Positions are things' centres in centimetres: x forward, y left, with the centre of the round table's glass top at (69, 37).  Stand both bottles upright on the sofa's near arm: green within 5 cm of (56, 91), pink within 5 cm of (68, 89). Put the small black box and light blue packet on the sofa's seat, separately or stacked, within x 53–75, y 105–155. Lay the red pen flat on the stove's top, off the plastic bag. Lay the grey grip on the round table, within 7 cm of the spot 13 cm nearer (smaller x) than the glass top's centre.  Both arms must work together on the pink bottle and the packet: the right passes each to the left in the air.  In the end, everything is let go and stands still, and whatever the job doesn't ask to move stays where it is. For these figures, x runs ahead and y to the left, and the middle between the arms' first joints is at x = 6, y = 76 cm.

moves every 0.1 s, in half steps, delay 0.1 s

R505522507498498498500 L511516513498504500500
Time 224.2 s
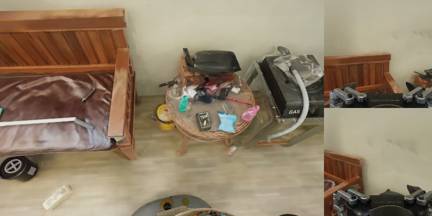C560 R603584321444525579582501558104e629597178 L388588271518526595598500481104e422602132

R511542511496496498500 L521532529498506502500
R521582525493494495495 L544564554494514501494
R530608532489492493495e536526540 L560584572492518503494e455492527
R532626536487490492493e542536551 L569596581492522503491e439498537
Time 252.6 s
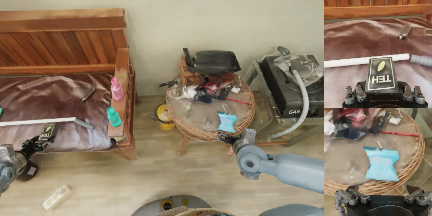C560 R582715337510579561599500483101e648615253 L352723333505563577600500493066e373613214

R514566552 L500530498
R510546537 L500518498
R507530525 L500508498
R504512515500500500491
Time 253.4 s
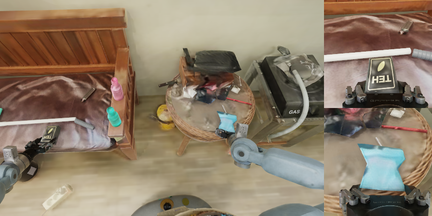C560 R584726345511579560598500483088e646629255 L352727333505564577600500493066e374614217

R502502502500500500489
R500500502500500500460 L500500500500498500530
R500500502500500500460 L500500500500498500530
R500500500500500500460 L502500500500500500527
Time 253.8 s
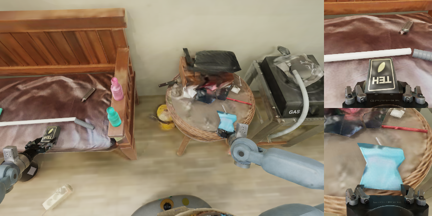C560 R584726345511579560598500483074e646630254 L352727333505564577600500494084e374614217

R500500500500500500460 L500500500500500500510
R500500500500500500460
hold
hold
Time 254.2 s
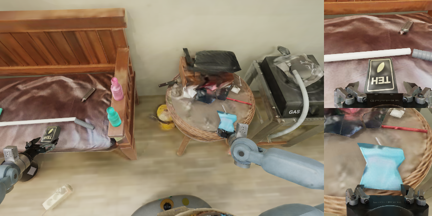C560 R584726345511579560598500483074e646629254 L352727333505564577600500494094e374614217

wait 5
R498478500 L498484484
R498454500 L498470466
R487420509502488502490 L507450444500502500500
R476402513502474502490 L522436434500506500500
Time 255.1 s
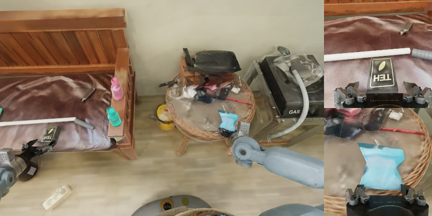C560 R584721345510580560599500484074e647625254 L351723327504564576600501494094e374613209

R466414518504460500490 L557424446502516498500
R455436519502450500490 L589422462502526496500
R456462517500444500490 L611418477504532496500
R461472524502444498490 L616420475502534498500
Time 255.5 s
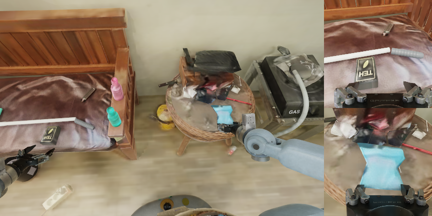C560 R574706348487579560598501521074e648606252 L365708315516565574598501478094e377614186

R467486522502446498490 L622422474502534500500
R465488524502446500490e497492508 L620418474502534500500
R467492524502446500490e499516510 L622420472502536498506
R467496524500446498490 L620420472502536498506
